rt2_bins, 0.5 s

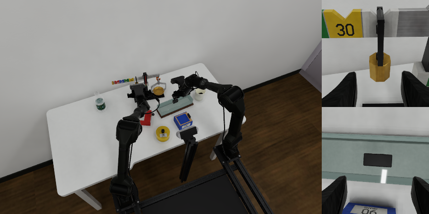R 391 -188 135, 29 12 -95, 9 -99 -10, 56. L 553 26 157, 95 -16 -26, -17 -99 0, 39. Camera -316 243 1181, 53 -23 -81, -40 -92 0

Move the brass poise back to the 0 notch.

1 128 128 128 128 128 128 106 128 128 128 128 128 128 148
